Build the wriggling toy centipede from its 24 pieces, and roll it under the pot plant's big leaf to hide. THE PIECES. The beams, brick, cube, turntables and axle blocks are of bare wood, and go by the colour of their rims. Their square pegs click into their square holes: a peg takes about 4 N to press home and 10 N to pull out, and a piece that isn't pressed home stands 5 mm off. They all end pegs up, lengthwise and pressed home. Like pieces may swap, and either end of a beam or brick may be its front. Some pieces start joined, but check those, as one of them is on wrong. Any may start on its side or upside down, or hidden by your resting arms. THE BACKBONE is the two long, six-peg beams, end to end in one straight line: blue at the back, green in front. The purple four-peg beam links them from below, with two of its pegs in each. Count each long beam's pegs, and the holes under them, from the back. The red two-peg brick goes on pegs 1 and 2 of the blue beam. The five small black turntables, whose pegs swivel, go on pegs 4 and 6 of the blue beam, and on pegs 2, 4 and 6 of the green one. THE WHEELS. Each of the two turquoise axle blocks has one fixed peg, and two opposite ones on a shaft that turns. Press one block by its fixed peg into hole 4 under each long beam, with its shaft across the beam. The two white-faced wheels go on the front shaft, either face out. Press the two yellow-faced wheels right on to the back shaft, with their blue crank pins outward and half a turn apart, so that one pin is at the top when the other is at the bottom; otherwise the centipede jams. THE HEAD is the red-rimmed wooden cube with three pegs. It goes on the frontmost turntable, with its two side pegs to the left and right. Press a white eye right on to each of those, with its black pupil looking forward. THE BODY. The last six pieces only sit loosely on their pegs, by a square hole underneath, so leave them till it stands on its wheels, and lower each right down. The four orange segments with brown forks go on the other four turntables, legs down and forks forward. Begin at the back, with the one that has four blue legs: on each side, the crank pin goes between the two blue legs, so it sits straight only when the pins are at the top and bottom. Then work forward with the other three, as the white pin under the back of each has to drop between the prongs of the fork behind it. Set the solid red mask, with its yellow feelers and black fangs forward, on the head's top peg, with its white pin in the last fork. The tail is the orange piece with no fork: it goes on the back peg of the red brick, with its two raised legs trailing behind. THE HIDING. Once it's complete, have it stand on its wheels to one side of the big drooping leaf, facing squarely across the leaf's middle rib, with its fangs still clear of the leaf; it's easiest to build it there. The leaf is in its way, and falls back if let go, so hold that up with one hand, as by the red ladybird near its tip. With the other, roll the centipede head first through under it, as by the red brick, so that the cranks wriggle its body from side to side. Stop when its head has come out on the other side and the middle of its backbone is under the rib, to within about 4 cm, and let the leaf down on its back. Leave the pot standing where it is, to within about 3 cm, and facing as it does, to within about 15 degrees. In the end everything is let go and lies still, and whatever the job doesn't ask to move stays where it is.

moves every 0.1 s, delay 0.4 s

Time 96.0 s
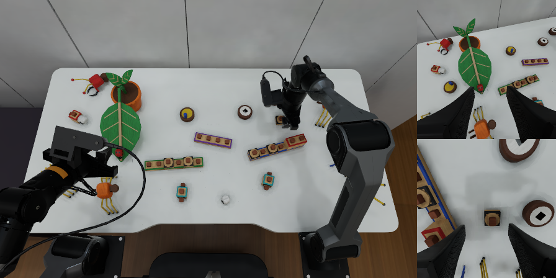C567 R564700351502600498499502600065 L435651305515571569597503475046

R500499504
R500499504
R500499504
R500499504
R500498504
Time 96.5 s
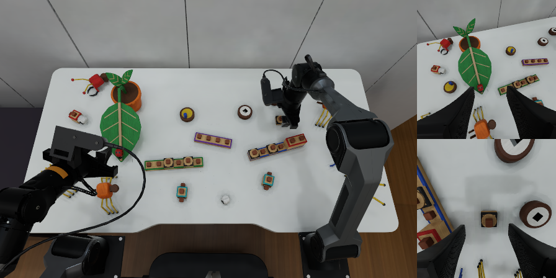C567 R564700352501600498499502600065 L435651305515571569597503475046

R500498504
R500498503
R501499502
R500499503
R500499502
R500499502
R500499502
R500499502
R500499502
R500499502
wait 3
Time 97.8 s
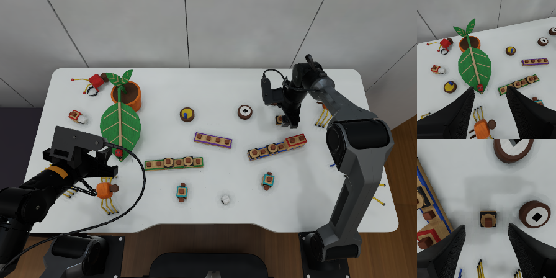C567 R564700353500600499499501600065 L435651305515571569597503475046

R501507501
R502514501
R502515500
R501517497
R500517495
R500516495
R500512495
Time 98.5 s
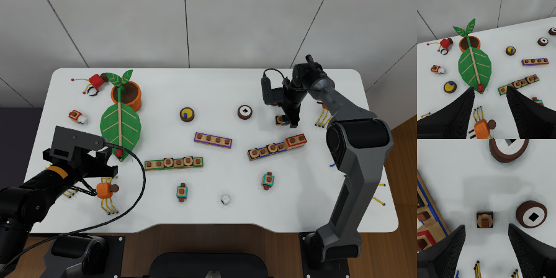C567 R564702354500600501499499600065 L435651305515571569597503475046

R500511495
R500512496
R500513495
R500514495
R501511495
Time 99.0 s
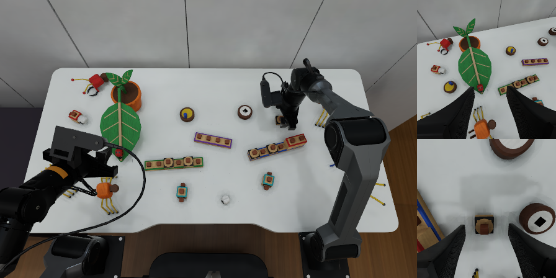C567 R564706354500600501499499600065 L435651305515571569597503475046

R501508495
R501506495
R500505495
R500505494
R500505494
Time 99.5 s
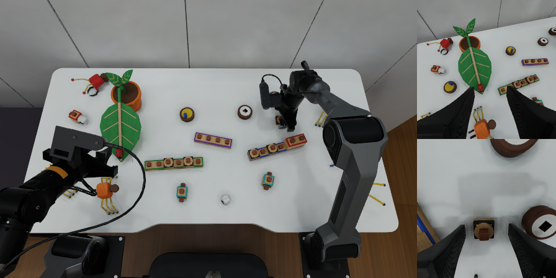C567 R564708354500600501499499600065 L435651305515571569597503475046

R500505494
R500505495
R500504495
R500504496
R500503496
R500503496
R500503496
R500503497
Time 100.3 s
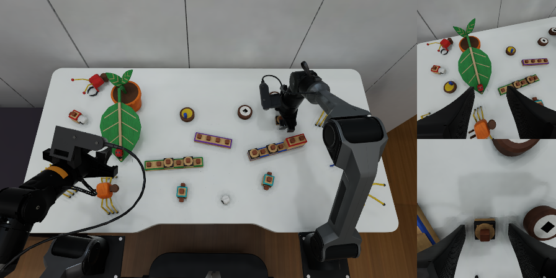C567 R564709354500600500499500600065 L435651305515571569597503475046

R500503497
R500502497
R500502497
R500502498
R500502498
R500501498
R500501498
R500502498
R500502498
R500501498
R500501498
R500501498
R500502498500500500460
R500501498500500500460
R500501499500500500460
R500500500500500500469
R500500500500500500471
R500500500500500500471
R500499500500500500471
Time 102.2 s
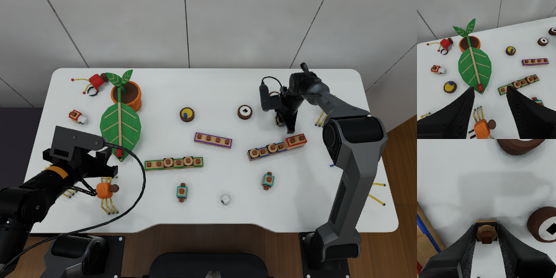C567 R564710353500600500499500600030 L435651305515571569597503475046

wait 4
R498488499500502500490
R496476498500503500490
R487473495500511500490
R480474493500518500490
R473479491500522500490
R471484489500523500490
R472487486500524500490
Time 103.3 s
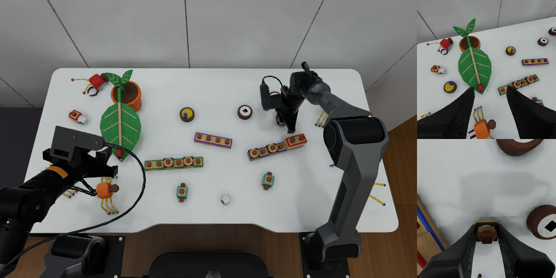C567 R564706352500600499503501600030 L435651305515571569597503475046

R474489484499524500490
R475490483499524500490
R475491483499524500490
R475492483499524499490
R475493482499524499490
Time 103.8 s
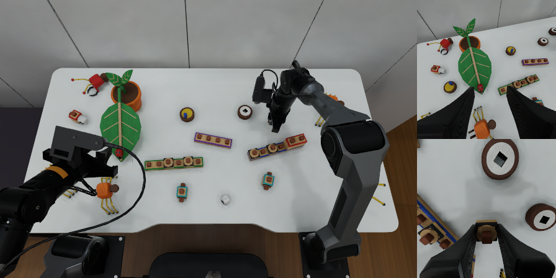C567 R553701349500600500534500594030 L435651305515571569597503475046

R476493482499524499490
R478493482499524499490
R479494482499524499490
R479495481499524499490
R479495480500524499490
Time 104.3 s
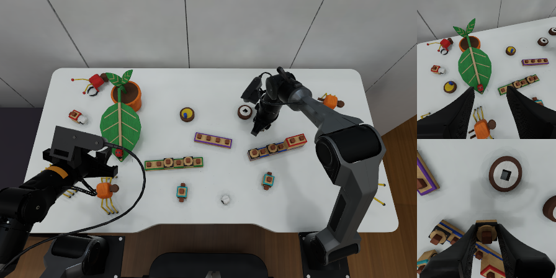C567 R543698343500600499563501577030 L435651305515571569597503475046

R480495481500524499490
R480496481500524499490
R481497482500523499490
R481497481500523499490
R482498482501523499490
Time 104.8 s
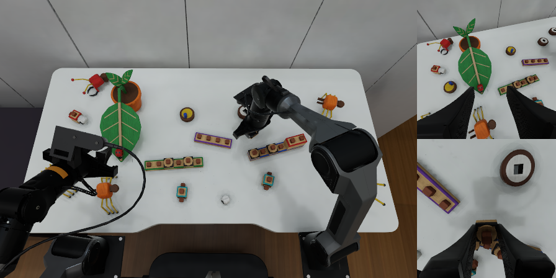C567 R534697335500600497586502552030 L435651305515571569597503475046

R482498482501524500490
R482499482502524500490
R483499482502524500490
R482500482502524500490
R483501482501524500490
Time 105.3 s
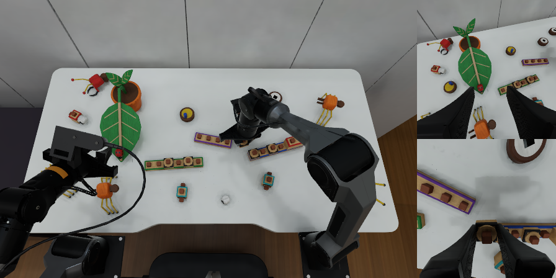C567 R527697327501600495598500521030 L435651305515571569597503475046

R484501482501523500490
R485502482502523500490
R485503481502524500490
R486505482502523500490
R489505484502520500490
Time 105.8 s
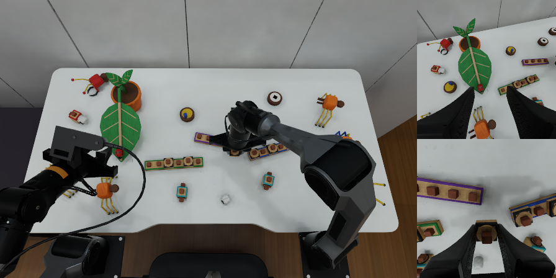C567 R521699320500600495599499487030 L435651305515571569597503475046

R492504488502516500490
R494504492502511500490
R496505496502507500490
R497506497502505500490
R498507497502504499490
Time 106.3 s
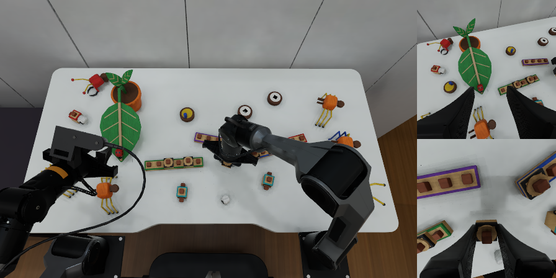C567 R517701312500600496591498458030 L435651305515571569597503475046

R498508496501503499490
R499510496501503499490
R500508497
R500506498
R500504499
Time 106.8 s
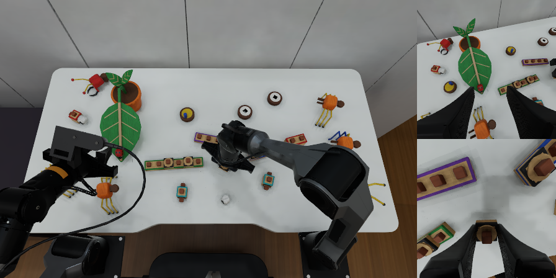C567 R515703311499600497586500449030 L435651305515571569597503475046

R500503499
R500502499
R501502499
R501502499
R501502499
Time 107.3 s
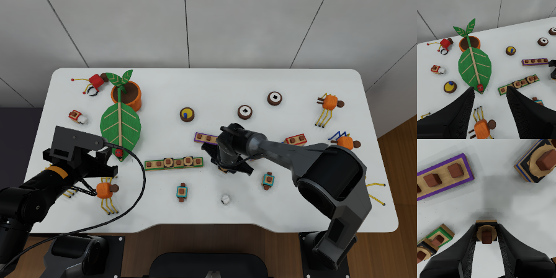C567 R515705310499600498585500447030 L435651305515571569597503475046

R501502499
R501502499
R500502499
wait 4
R500503500
R500506501
R500505501
R500506501501501499490
R500507502
R500506501
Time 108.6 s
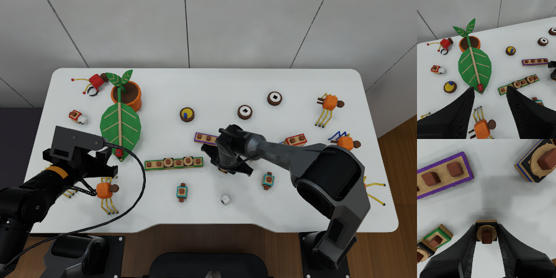C567 R515706310500600498585499448030 L435651305515571569597503475046

R500505501
R500504500
R500504500
R500504500
R500503500
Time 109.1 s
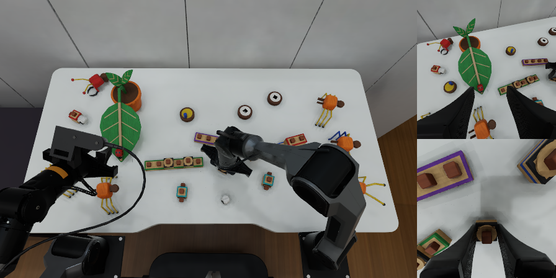C567 R515708310500600499585499447030 L435651305515571569597503475046

hold
hold
hold
hold
R501500500501500500516
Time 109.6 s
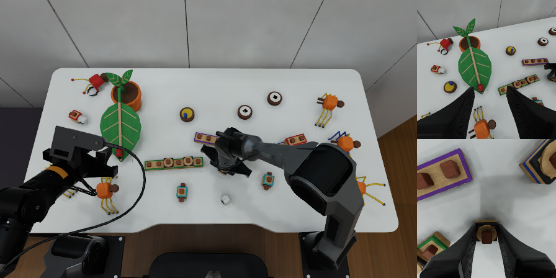C567 R515710310500600499585499447030 L435651305515571569597503475046

R500500500501500500516
R500500500501500500514
hold
hold
hold
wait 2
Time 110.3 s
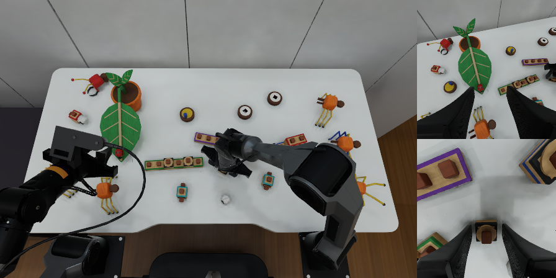C567 R515710310501600500585499447045 L435651305515571569597503475046

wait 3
R501486501 L512499508495503499519
R502474501500499501500 L524499517490506498519
R501472502 L526497518489506498510
R507467505502496503500 L528502518488506499500
R511463509504494505500 L531505517487506499500
R516459511505492507500 L534507519486506500500
R514472507502495504500 L524506513490504500500
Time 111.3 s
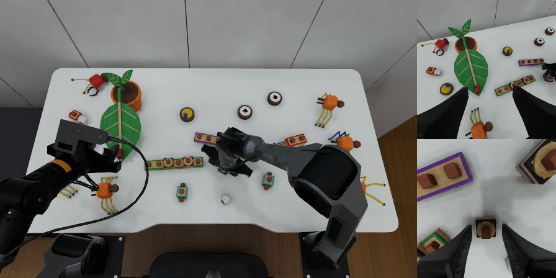C567 R516705310500600501585500448045 L440650309519574564596500471065

R517474505503494504500 L525508511491504501500
R521472504505493504500 L529511510490504502500
R525465506507491505500 L536512513488505502500
R527464506508490505500 L538515512488505503500
R528465505509489505500 L540517510488505503500
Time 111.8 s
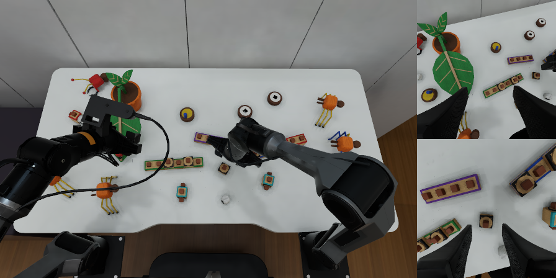C567 R519692314493599507590510456045 L451652315524583550594494465065

R527468503509490504500 L538518508489504504500
R527471501510490503500 L537520506489504504500
R527472500511490502500 L537522504490504505500
R526474499511490502500 L536522502491504505500
R525475499512490502500 L536523500491504505500
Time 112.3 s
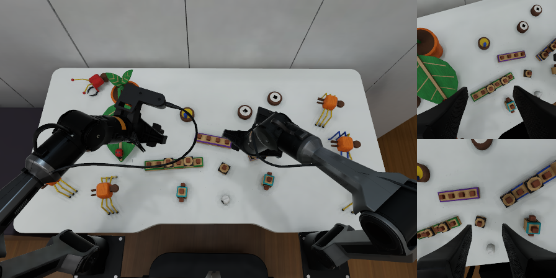C567 R530678317484597518594520471045 L466658320525590536591491460065

R525476499513490501500 L536524498491504506500
R523477499513491501500 L534524497492503506500
R523478498514492499500 L534526494492503506500
R523479498514492498500 L534527493493503507500
R522480497514492498500 L532526492493503507500
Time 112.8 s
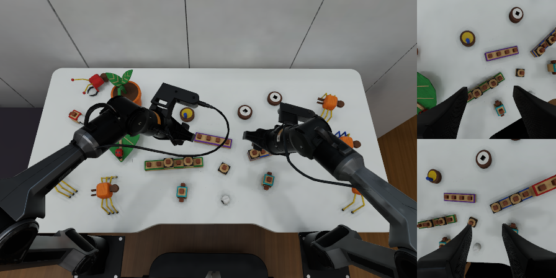C567 R541668316479593530596525488045 L481666322522595523590490457065

R521481497514492497500 L531528490494503507500
R520482495515492496500 L530529488494503507500
R519483495514493496500 L529528488494503507500
R519484495514494495500 L528529486494503507500
R518484495514494495500 L527530485495503507500
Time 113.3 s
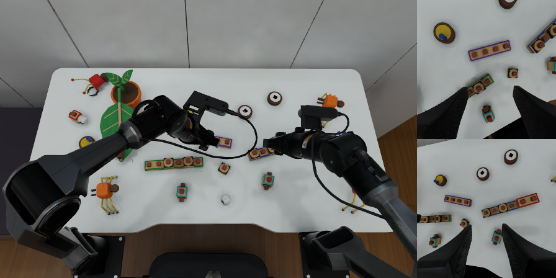C567 R550660315478587544597523504045 L495677320515598513588492454065

R516486495514494495500 L524528485496503507500
R511489497510496496500 L516521488497502506500
R508490498509497497500 L512517489497502505500
R507491498508498497500 L510515491498502505500
R507491498508498497500 L510515491498502505500
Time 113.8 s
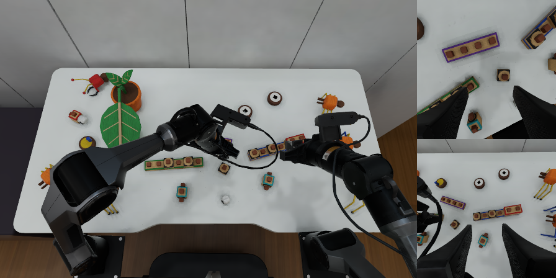C567 R558655311479580557598514516045 L507688315508600506587496451065

R506492499507498497500 L509514491498501505500
R505493500506499498500 L507512491498501504500
R505493500505499498500 L505510493499501503500
R504493500505499499500 L504509493499501503500
R504493500504499499500 L505509494499501503500
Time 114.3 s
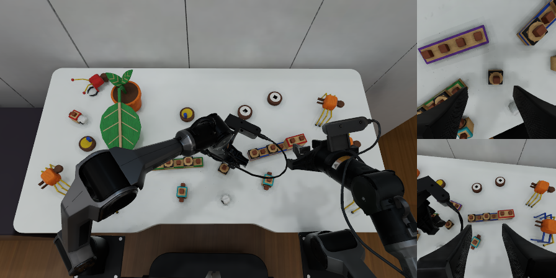C567 R561653309481575563597507521045 L512694312503600503586499449065

R503494500504499499500 L505508494499501503500
R502494500504499499500 L504507495499501503500
R501495500503500500500 L502505496499501503500
R501496501 L501504497
R501496502 L500503497
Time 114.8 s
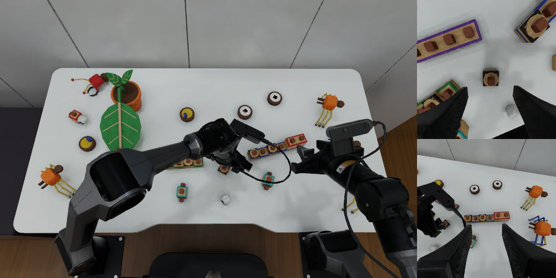C567 R563652309482573566597503524045 L514697310502600502586500449065

R500496502 L499502497
R500495502 L499502497
R500496502 L499502497
R500496502 L499503497
R500496502 L499502497
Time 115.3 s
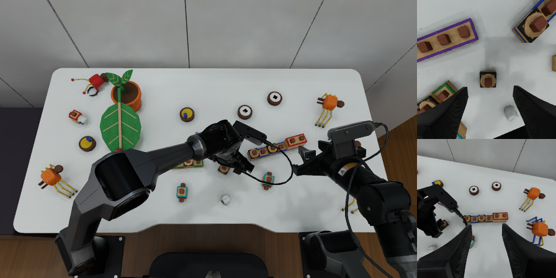C567 R564651308482572567597501524045 L515698310501600501586500449065

R499495502 L499502498
R499495502 L499502499
R499495502
R499495503
R500495503
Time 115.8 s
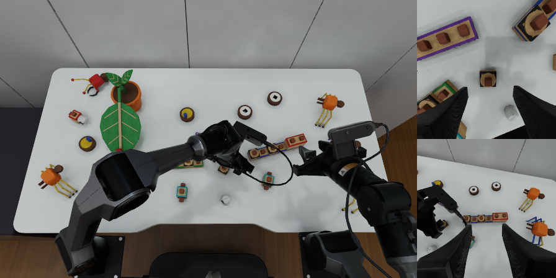C567 R564651308482572567597501524045 L514698309500600501586501449065

R500495502
R499495502
R499495502
R499495502
R499495502
R500495503
R500495503
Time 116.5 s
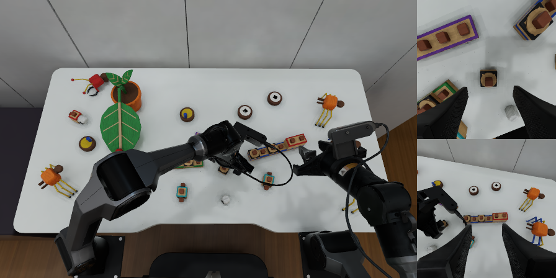C567 R564651308482572567597501524045 L514699309499600501586501448065

R499495502
R499495502
R499495502
R499495502
R499495502
R500497501501500501500 L501509500
R500498501 L501516500
R499499500500500500500 L501519500
L500518500
R500498501 L500516500
R500498501 L500514500
R500498501 L500510500
R500498501 L499509500
R500498501 L499510500
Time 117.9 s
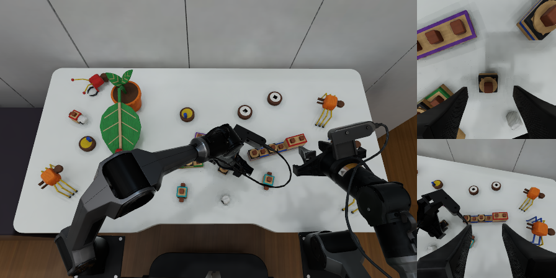C567 R564652308483572567597502523045 L514704309499600501586502448065

R500498501 L499511500
R500498501 L499512500
R499498501 L498509500
R499498501 L498506500
R500498501 L498504500
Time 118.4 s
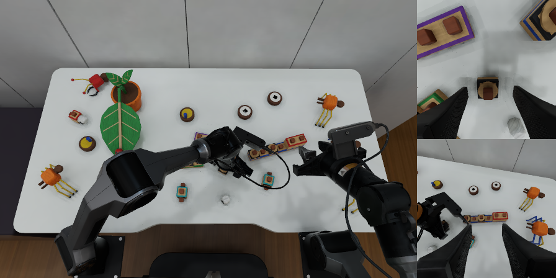C567 R564652308483572567597502523045 L515707309499600501586502448065

R500498501 L499503500
R500498501 L499503500
R500498501 L499503500
R499498501 L498503500
R499498501 L499503500
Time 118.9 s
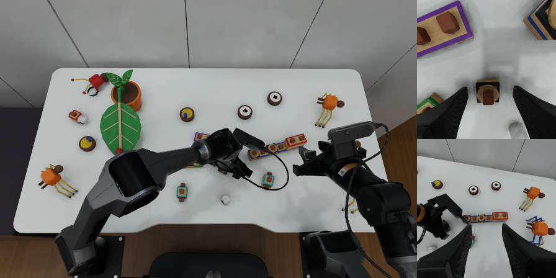C567 R564652308483572567597502523045 L515709309499600501586502448065

R499498501 L499502500
R500498501
R500498501
R500498501
R500498501
R500498501
R500498501
R499498501
R499498500
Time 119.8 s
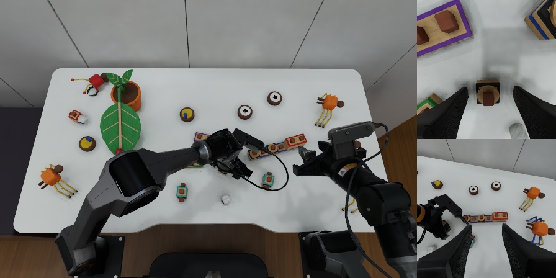C567 R564652308483572567597502523045 L515710309499600501586501448065

R499498500
R500498501
R500498501
R500498501
R499498501
R499498501
R500498501
R500498501
R500498501
R499498500 L500500500500500500460
R499498500 L500500500500500500460
R500498501 L500500500500500500460
R500498501 L500500500500500500469
R500498501 L500500500500500500470
R499498500 L500500500500500500470
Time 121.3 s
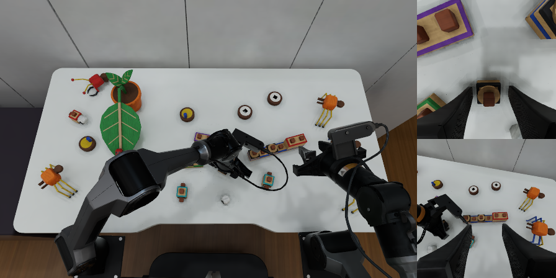C567 R564652308483572567597501524045 L514710309499600501586501448031

R499498500 L500500500500500500470
R499498501
R500498501
R500498501
R500498501
R500498501
R500498501
R500498501
R499498500
R499498500
R499498501
R500498501
R500498501
R500498501
R500498501
R500498501
R499498500
R499498500
R499498501
R500498501
R500498501
R500498501
R500498501
R499498501
R499498500
R499498501
R500498501 L495486502500502500490
R500498501 L491471505500504500490
R500498501 L478466509500509500490
R500498501 L469466511501514500490
R500498501 L464472512500517501490
R500498501 L461478511500519501490
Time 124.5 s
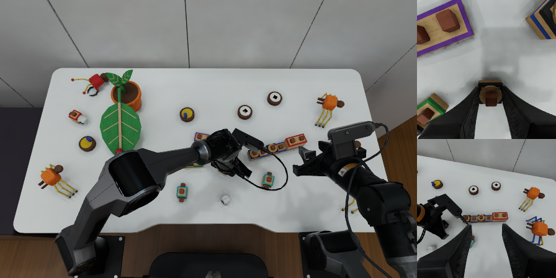C567 R564652308483572567597501524045 L514708310499600501585501448030

R499498500 L459481509500520501490
R499498500 L462483506500519501490
R499498501 L461485505500519501490
R500498501 L460486503500519500490
R500498501 L464488502500518500490
